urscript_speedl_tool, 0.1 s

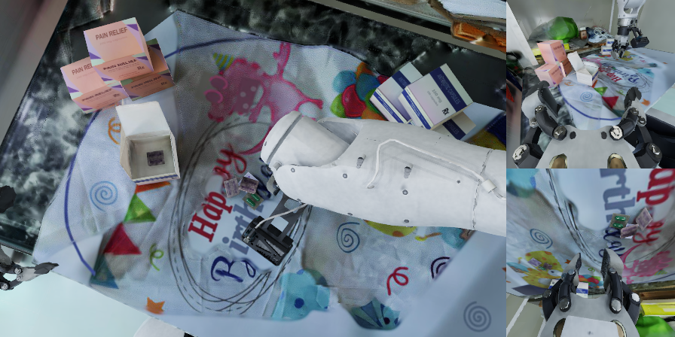R 67 867 139, -1 100 -1, -81 0 58, 38. L -319 797 76, 82 -6 56, 56 0 -83, 120. Camera 921, 0 98 20, 100 0 0

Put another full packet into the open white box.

speedl(in_tool([0.022, 0.076, 0.008, 0.04, -0.05, -0.40]), a=5) # right
rq_move(172) # right
speedl(in_tool([0.000, 0.000, 0.000, 0.00, 0.00, 0.00]), a=5) # left
rq_move(0) # left
